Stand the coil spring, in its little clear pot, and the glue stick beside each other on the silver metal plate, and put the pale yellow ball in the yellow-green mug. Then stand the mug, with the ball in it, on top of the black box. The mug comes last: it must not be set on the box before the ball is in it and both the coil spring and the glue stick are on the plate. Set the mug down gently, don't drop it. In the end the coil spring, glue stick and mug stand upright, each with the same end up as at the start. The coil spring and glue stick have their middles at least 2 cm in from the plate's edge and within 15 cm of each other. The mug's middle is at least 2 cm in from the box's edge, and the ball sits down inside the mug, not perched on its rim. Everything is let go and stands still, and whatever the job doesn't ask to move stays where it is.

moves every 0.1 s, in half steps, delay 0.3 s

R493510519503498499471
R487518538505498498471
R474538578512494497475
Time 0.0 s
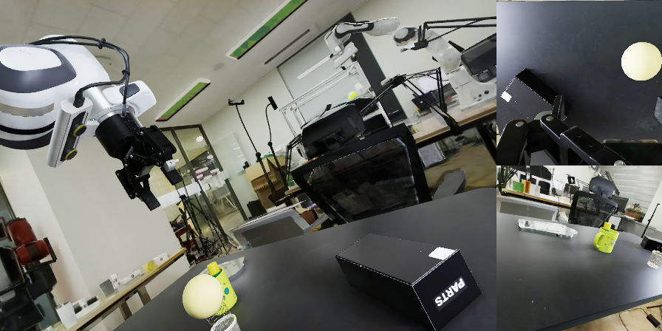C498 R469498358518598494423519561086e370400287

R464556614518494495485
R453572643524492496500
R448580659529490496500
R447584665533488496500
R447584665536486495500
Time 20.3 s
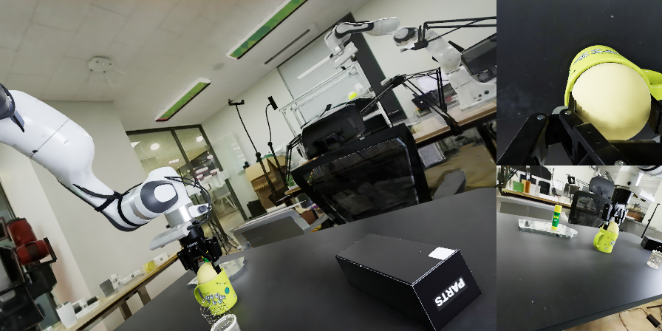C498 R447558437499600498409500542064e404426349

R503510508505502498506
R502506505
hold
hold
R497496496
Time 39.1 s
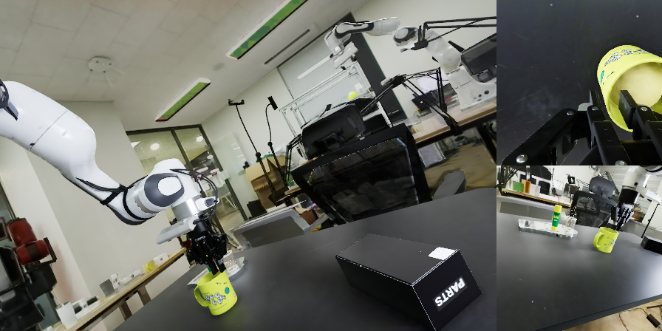C498 R456559432500600499413500549024e406425348

R503506508
R504502506
R502502505
R502502505
R503502504
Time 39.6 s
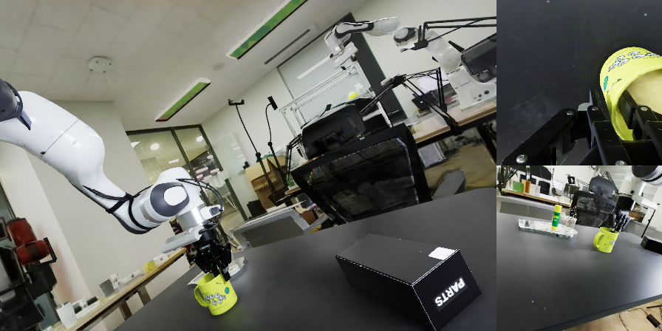C498 R456562432500600499413500549024e408428350

R503502504
R501502503502502501476
R500502500502502501476
R500502500502502501480
R500500500500502500490
R499502497500502500494
R499502497500502500494
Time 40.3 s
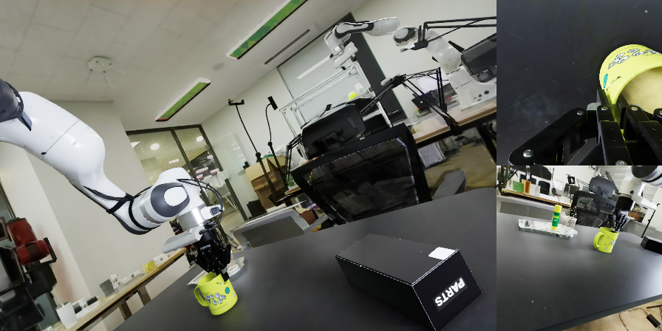C498 R456563433500600500413500549006e408428350

R499502497500502500494
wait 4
R499478497
R499454497
R525432474500504500494
R549410452
R586404415499514502494
R611404382496520503495
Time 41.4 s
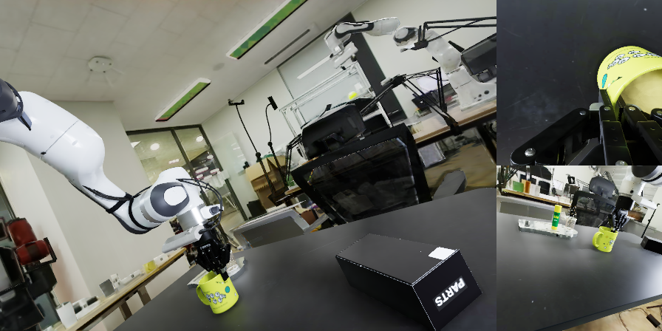C498 R458561433501600501413500550006e409427347

R624412364496524503495
R624422357498526504495
R617430363500528504495
R612434369499530506495
R610436373499530506495
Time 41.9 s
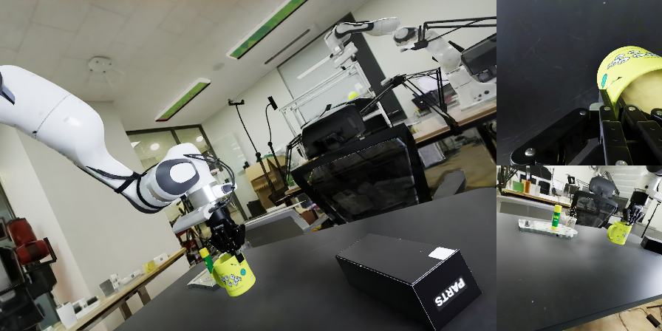C498 R480551416502600500422502563006e412423341

R612436378501532507495
R616434384502532505495
R622432387502532505495
R624432390502530505495
R628436392502530505495
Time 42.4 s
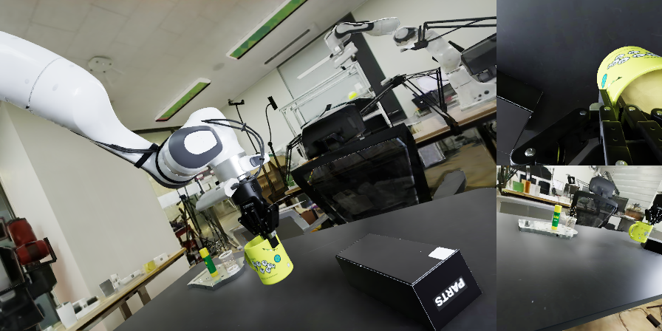C498 R507544388502600499441502581006e419421331

R631442396502528505495
R635450396502526505495
R630464406503522504495
R627478414503518504495
R593502444503510504495
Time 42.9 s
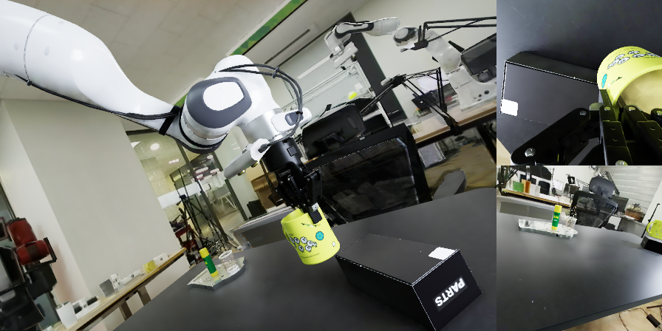C498 R531536364502600499461502592006e427424326

R565520471
R533526500502496505495
R515520516502494505495
R508510521503492504495
R506502520504492502495
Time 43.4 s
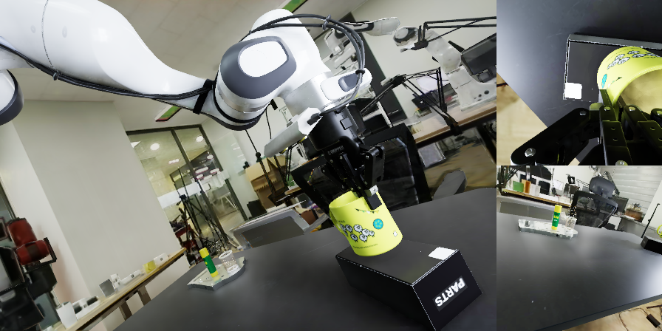C498 R545542351501600499470501596006e435431323

R506500520504492502495
R504506520504494502495
R504506520504494502495
R504506520504494502495
R504506520504494502495
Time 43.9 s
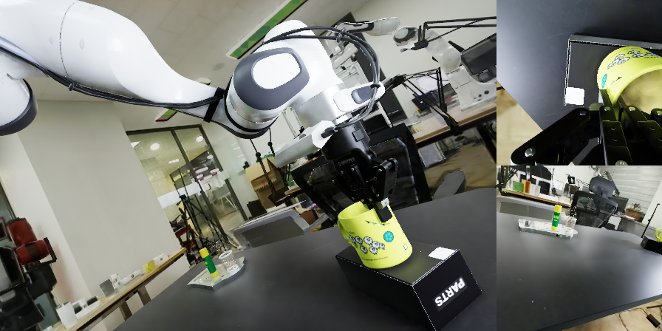C498 R546544352500600499470501595006e438434324

R504506520504494502495
R504506520504494502495
R504506520504494502495
R504506520504494502495
R504506520504494502495
R502504510504494502514
R498504499504494502500
R498502499504494502519
R499498502502492501509
R499494506503492499506
R498492508503492499500
R498492510502492501500
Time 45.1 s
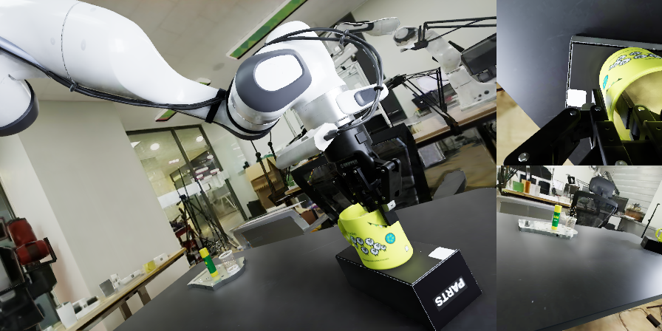C498 R546546351500600498470501596026e438434324

R496494509504492502500
R496494509504494502500
R497494507
R496494505
R496494503
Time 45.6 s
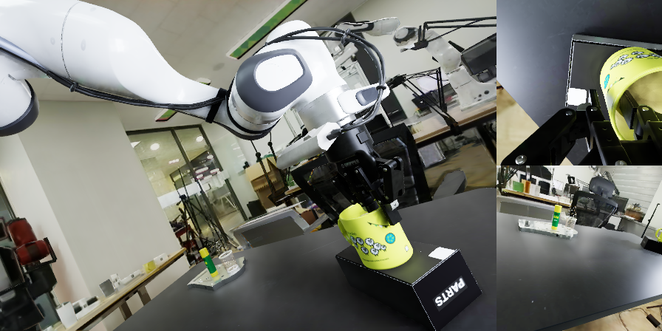C498 R546546351500600499468501595026e438434324

R496472503
R496448503
R489420499500500500540
R479398492499502502540
R464380483496502503540
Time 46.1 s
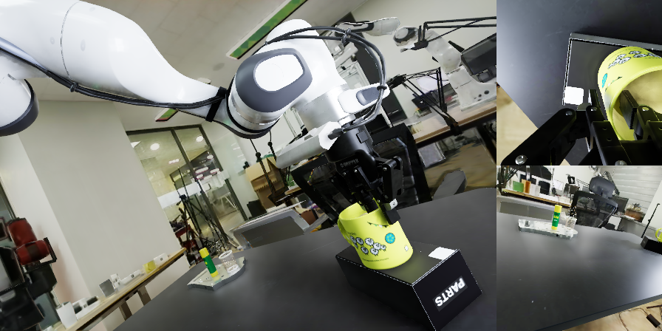C498 R546543352501600501467499594028e437432323

R451370473496502503540
R448388469495502502538
R447410466494502504528
R457448469492502503518
R469478472492502503509
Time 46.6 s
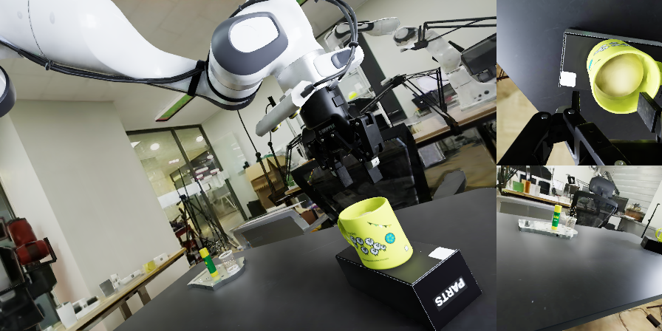C498 R544524353501600503466497594069e432426321

R479498475490504502500
R483506474490504502500
R487504476490504502500
R491500476491504500500
R493496481491504500500
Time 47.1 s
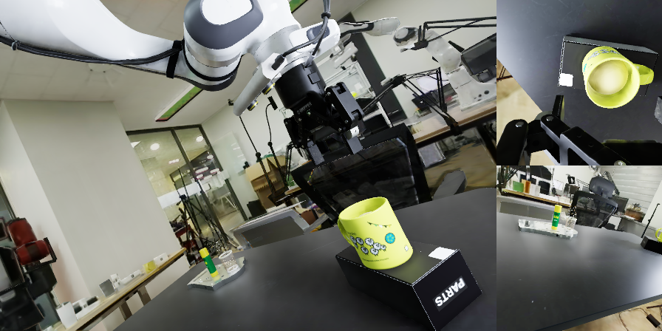C498 R540517352500600504466496594088e427420319

R493496488496504500500
R494496495
R496496498
R498498499
hold
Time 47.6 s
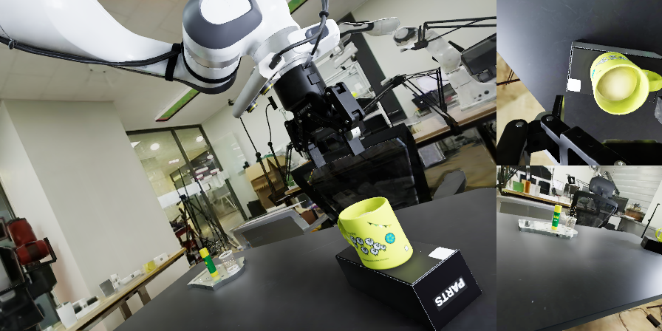C498 R539517349500600500467500594088e426420319

hold
hold
hold
hold
hold
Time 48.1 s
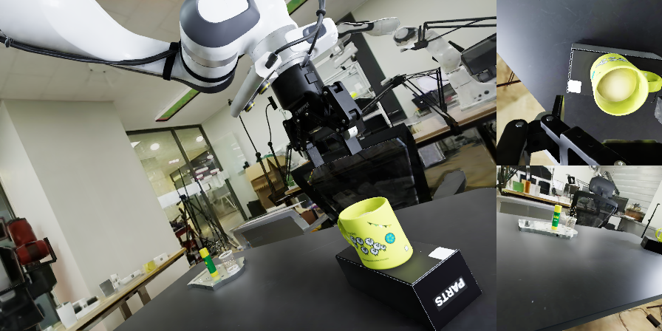C498 R538517349500600500468500595088e426419319

hold
hold
hold
hold
hold
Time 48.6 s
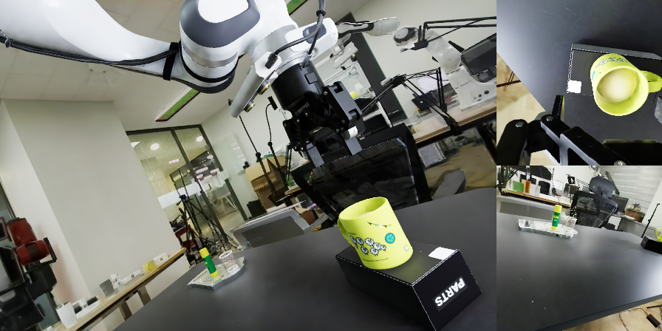C498 R538517349500600500468500595088e426419319

hold
hold
hold
hold
hold
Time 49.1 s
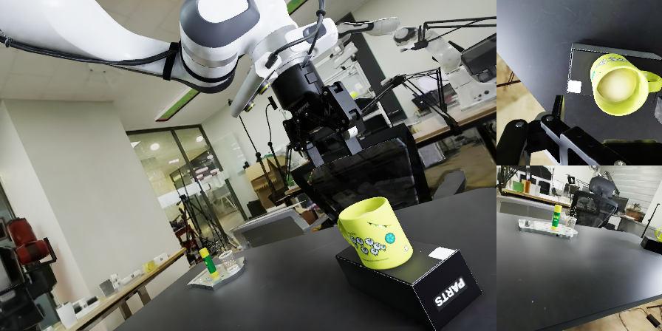C498 R538517349500600500468500595088e426419319

done
